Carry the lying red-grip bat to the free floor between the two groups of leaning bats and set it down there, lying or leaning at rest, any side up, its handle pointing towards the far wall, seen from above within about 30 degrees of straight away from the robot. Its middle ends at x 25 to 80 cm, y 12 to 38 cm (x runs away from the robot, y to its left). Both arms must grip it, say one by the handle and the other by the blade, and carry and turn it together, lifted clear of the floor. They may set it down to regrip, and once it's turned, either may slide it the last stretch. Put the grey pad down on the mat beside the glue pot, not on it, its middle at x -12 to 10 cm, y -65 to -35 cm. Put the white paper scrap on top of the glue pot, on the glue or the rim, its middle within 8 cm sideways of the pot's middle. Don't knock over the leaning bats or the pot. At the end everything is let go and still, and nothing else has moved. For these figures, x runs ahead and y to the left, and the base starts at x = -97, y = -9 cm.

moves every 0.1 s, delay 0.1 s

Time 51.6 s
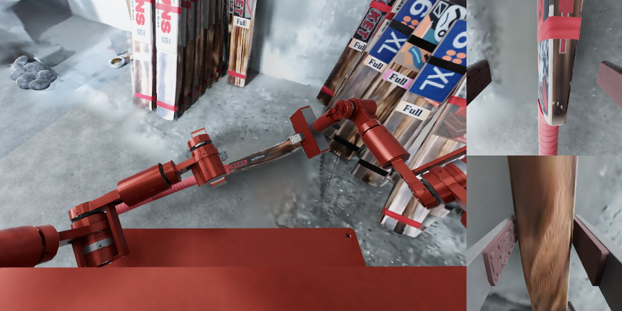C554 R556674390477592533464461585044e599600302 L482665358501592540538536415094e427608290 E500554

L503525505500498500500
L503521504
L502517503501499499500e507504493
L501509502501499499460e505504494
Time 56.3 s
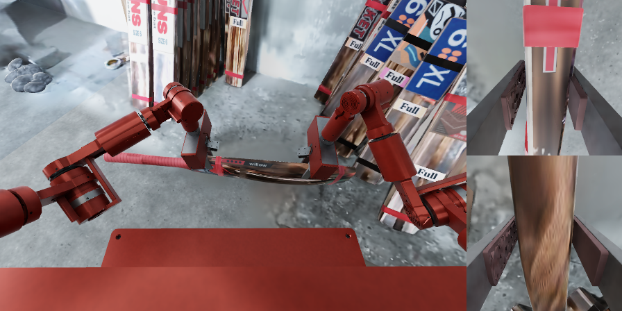C554 R557655348494600508511493599044e598609295 L480658357518598504491505401029e420591306 E500554

B500515480
B500515480
B500515480
B500515480
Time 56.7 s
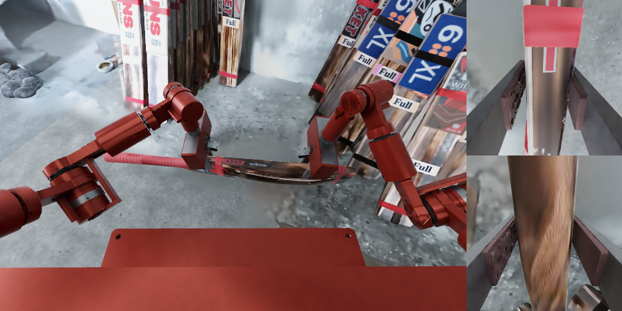C554 R557655348494600508511493599044e598609294 L480658357518598504492505401029e420591306 E500554

B500515480
B500515480
B500515480
B500515480
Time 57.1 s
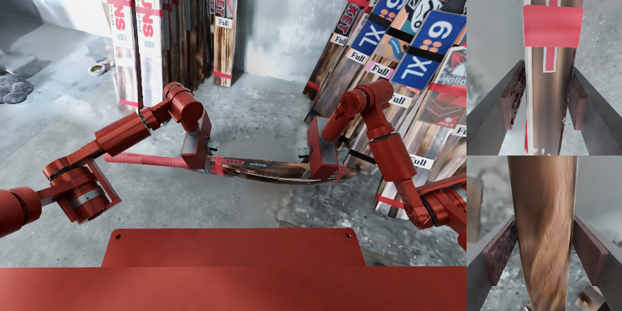C554 R557655348494600508511493599044e598609294 L480658357518598504492505401029e420591306 E500554

B500515480
B500515480
B500515480
B500515480
